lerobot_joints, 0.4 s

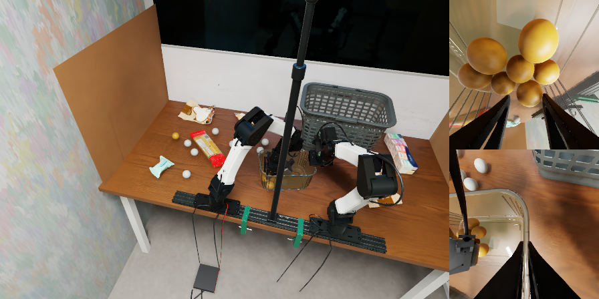R joints 20 71 41 -29 -5 7, 282 -136 122, 47 25 -85, 27 -95 -13, 7. L joints -46 116 79 -75 -4 30, 209 60 64, -19 31 -93, -95 -28 11, 47. Camera -691 41 1022, 71 18 -68, 25 -97 0
{"right_j1.pos": 19.9, "right_j2.pos": 70.5, "right_j3.pos": 41.0, "right_j4.pos": -28.5, "right_j5.pos": -4.7, "right_j6.pos": 6.9, "right_grip.pos": 7, "left_j1.pos": -45.8, "left_j2.pos": 115.8, "left_j3.pos": 79.4, "left_j4.pos": -75.2, "left_j5.pos": -3.9, "left_j6.pos": 29.7, "left_grip.pos": 48}

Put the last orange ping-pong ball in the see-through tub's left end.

{"right_j1.pos": 19.9, "right_j2.pos": 70.8, "right_j3.pos": 41.1, "right_j4.pos": -29.3, "right_j5.pos": -4.6, "right_j6.pos": 6.9, "right_grip.pos": 0, "left_j1.pos": -46.0, "left_j2.pos": 115.1, "left_j3.pos": 82.0, "left_j4.pos": -78.2, "left_j5.pos": -4.0, "left_j6.pos": 29.8, "left_grip.pos": 48}
